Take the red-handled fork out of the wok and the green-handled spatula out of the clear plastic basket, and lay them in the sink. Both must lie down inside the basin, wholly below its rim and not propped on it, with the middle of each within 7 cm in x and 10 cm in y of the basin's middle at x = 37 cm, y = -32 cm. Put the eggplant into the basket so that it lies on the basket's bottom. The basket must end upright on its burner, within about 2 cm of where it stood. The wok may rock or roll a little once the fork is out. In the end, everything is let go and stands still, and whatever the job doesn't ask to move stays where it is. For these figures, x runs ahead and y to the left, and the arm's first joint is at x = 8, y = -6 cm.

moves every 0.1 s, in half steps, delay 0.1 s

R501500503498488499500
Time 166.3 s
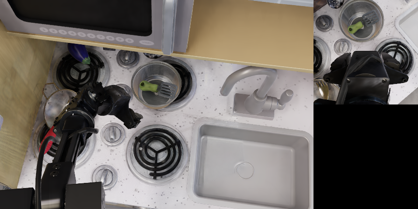C568 R485679322533590530430502571056

R503492514501476498500
R506492517501468496500
R509492516500464496500
R511492515501464496500
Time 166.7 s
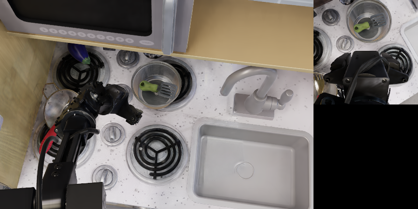C568 R485679323529590533417506556056

R514490518501466496500
R514490518501464496500
R514488520504464495500
R516488519504466495500
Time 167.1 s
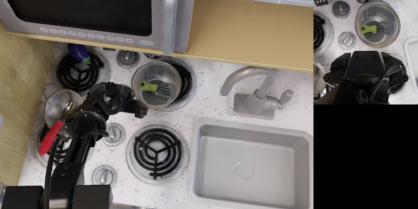C568 R486680325521590537405510529056

R514488518504466495500
R515488521504466495495
R515488521505466493495
R517488522507466494500
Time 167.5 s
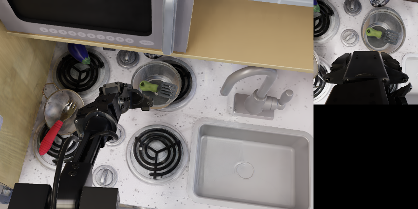C568 R487680326513591540401514502054

R518490520507464494500
R521488523511466494500
R523490524512468492500
R525492525514470491500
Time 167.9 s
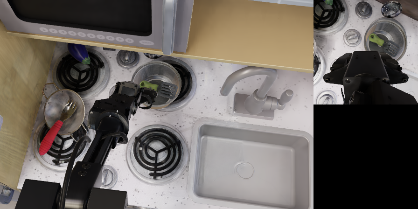C568 R488679328504589545405517474052

R524492526518468492500
R527492525518470492494
R528492526518472492494
R529496524519472490495
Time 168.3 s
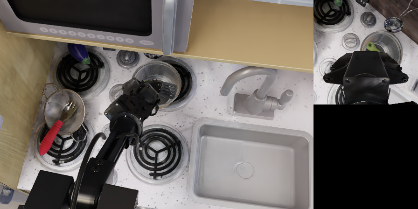C568 R490679332494584554416525453048

R527496523518470492500
R524498520517468494500
R525496523518470492500
R524498520516474493500
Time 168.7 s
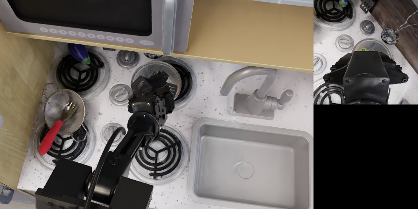C568 R493680335484578561431536437045

R522496519515476495500
R521496517513480494500
R521496517513482494500
R519496518513480494500
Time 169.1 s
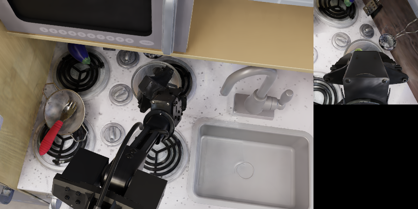C568 R495680337475573563445543429045

R519496518513480494500
R516494513510488495500
R514494508505498498500
R510492508
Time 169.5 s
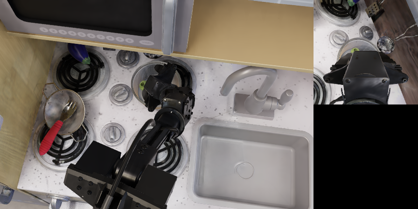C568 R496681338470571564453548425045

R508490507
R508490507
R508492507
R507494505
R503496503
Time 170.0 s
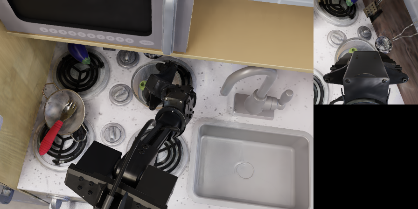C568 R497680339470570565453549426045

hold
hold
R500512500489500502500
R497524501475500503500
R497532501468500505500
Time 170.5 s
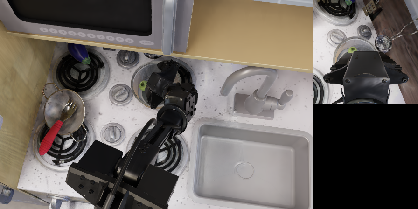C568 R498681339470573562452544424045

R495536502466498506500
R492532503470498506500
R490530503473498502500
R489526502475498503500
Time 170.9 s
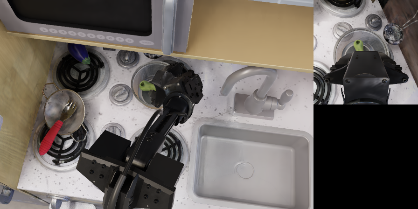C568 R499687339468584544450524417045

R488522504479496505500
R490520503482498502500
R490518503484498502500
R489510502490498503460
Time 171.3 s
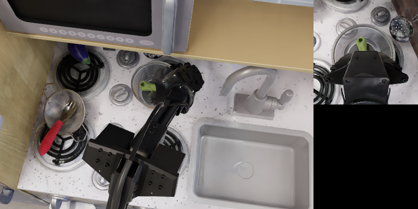C568 R499691340465589531450510414045

R490506503498498499460
R493502502500498500467
R491502501500498500467
R490500503500498500467
R500488500511498498490
R509474499523498496490
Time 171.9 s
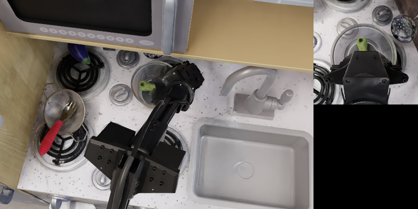C568 R499692340464589529451509413033

R511464500530502494490
R509462499534504494490
R510462495534504494490
R510460495534504494490
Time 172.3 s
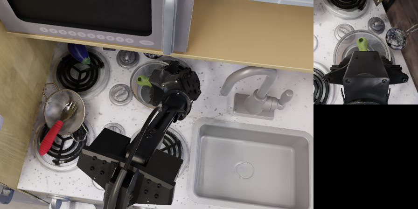C568 R497687340465582546454528416033

R510458495537506493490
R508458495537506493490
R507444483527504496490
R505430472519504496490
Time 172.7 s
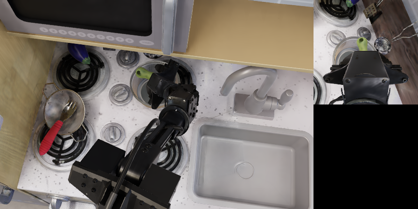C568 R497679339468568566455550426033

R507448481512504496490
R507476494507504498490
R503496497
R503496497
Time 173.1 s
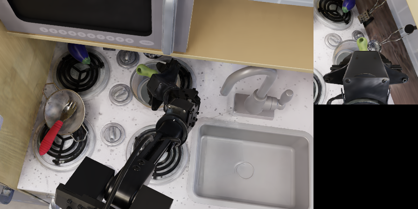C568 R498672337470564571455556431033

R505496498
R505498498
R505496498
R503498499
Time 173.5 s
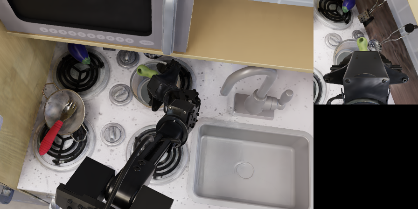C568 R498672336471564571454556431033

hold
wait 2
R516500481494498500490
R530504460489496502490
R548504448485498505490
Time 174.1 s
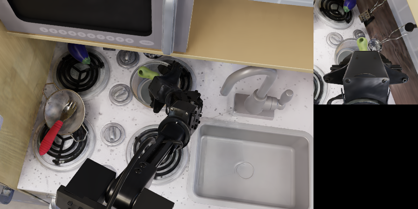C568 R500672334469565570455555429033

R554504444483498504490
R557506447483498504490
R560508450485498505490
R561516453483498504490
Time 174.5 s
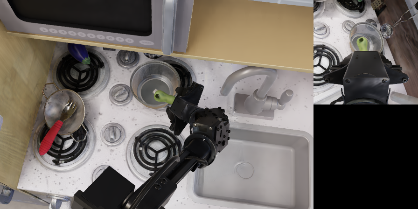C568 R508673322464572560456543421033

R565522459483498504490
R566532463483498506490
R567536466481498505490
R540524479488500504490
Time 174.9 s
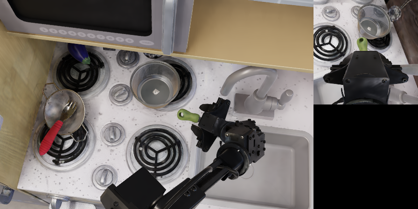C568 R520676315460577550459533415033

R540526485490500505490
R550536483484496507490
R539530487488498504490
R543530484488500504490
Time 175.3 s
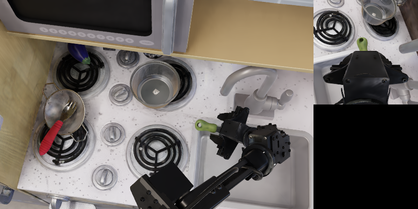C568 R529681312457579543460526412033

R550536481485496505490
R537530487490498505490
R536538486490500505490
R544546485486496503490
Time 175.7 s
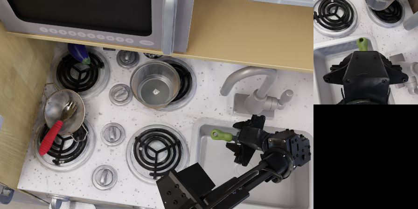C568 R537686309454581536461519410033

R545564483485496505490
R539572483487500506490
R521550489492500503490
R509552493495500502490
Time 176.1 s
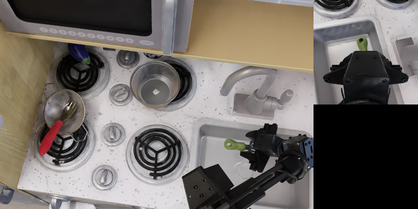C568 R545696307452583529463511408033

R508558495
R508550495496500500490
R504548495
R505542498
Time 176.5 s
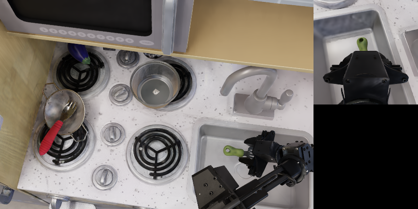C568 R546704306450582527463508408033

R501540496
R501536498
R504526500
R504522500
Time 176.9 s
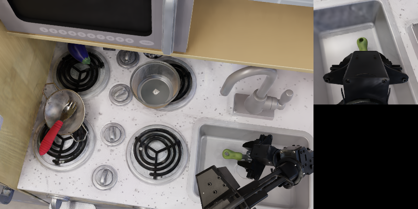C568 R546710306450582527463507407033

R503522499
R503524499
R502522501
R503522499
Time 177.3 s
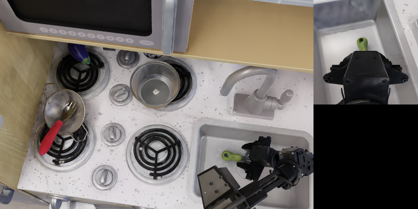C568 R546713306450582527463507407033

R502518501
R503514499498500499514
R503510499498498499512
R502506501499500497510
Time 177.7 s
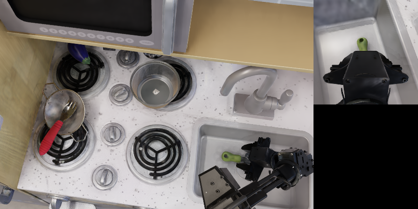C568 R546715306450582527463508407039

R500508500
R498508499
R500506500
R500504500
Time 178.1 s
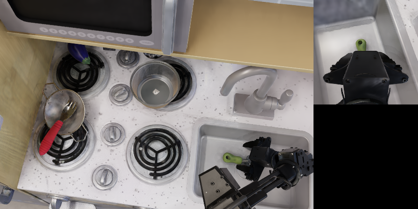C568 R547715306451583527463508407044

hold
hold
hold
R497468501
R495434502498504499500
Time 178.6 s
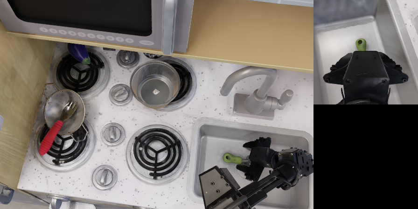C568 R547715306451583527463508407044

R489410502496510494500
R481398504495514490500
R467410509494516487500
R450422517494516487500
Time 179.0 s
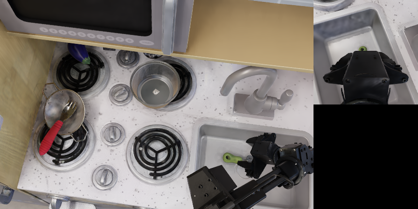C568 R545700305457586528453506412044

R437438523494512489500
R434450526495512490500
R457468518498506493500
R454474519498504495500
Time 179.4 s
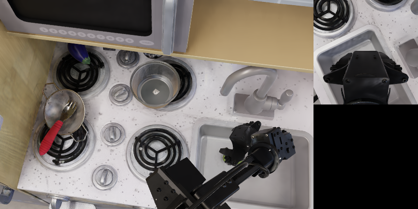C568 R534690309466590528444505417044

R445472521496512494500
R457476518498504495500
R451476522498502495505
R442476523496510494505
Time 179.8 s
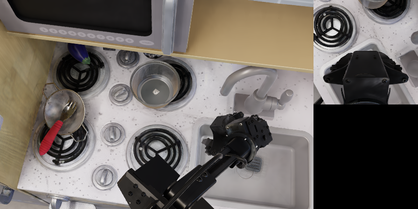C568 R526687312470592527438503421045

R455478517500504496500
R449480521501502496500
R441480524499510497500
R456482519
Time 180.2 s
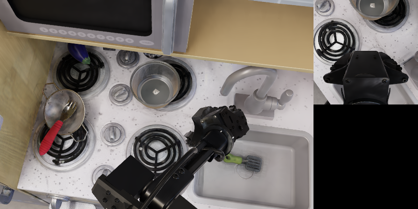C568 R517684315475593527432503427048

R448484523501502498500
R440484526501510498500
R453486521
R448488523504500501500
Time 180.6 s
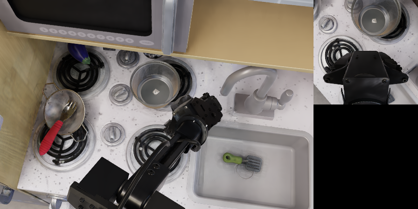C568 R508681319477593528428503431048

R440488528505508504500
R453488521
R448490525505502504505
R440492533506510507505
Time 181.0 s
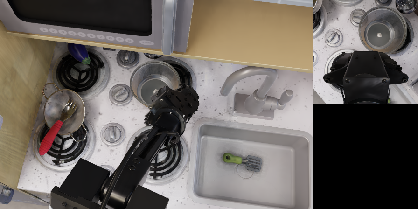C568 R500681323477593530426503433049

R453492522505504504500
R448494525506502507500
R438496532509508510500
R453498521504502506500
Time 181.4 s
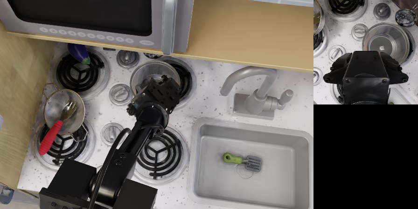C568 R491680329476590536421503439052

R449498521504502506500
R440496533507508509500
R453500522504502506500
R450506524504502506500
